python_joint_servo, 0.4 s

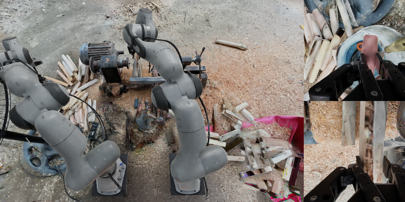R joints 19 49 0 -61 16 106 16, 697 74 261, -13 23 -96, 3 97 23, 37. L joints 40 44 -1 -72 15 99 38, 481 700 233, -37 2 -93, 5 100 0, 20. Camera -35 -33 1245, 38 0 -92, -1 -100 -1
right.servo_j([0.331, 0.861, -0.008, -1.062, 0.278, 1.856, 0.272])
right.gripper.move(0.037)
left.servo_j([0.691, 0.772, -0.017, -1.265, 0.267, 1.729, 0.661])
left.gripper.move(0.020)

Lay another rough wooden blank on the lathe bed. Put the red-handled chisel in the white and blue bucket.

right.servo_j([0.335, 0.883, -0.002, -1.074, 0.284, 1.894, 0.271])
right.gripper.move(0.000)
left.servo_j([0.695, 0.934, -0.012, -1.114, 0.254, 1.652, 0.688])
left.gripper.move(0.000)
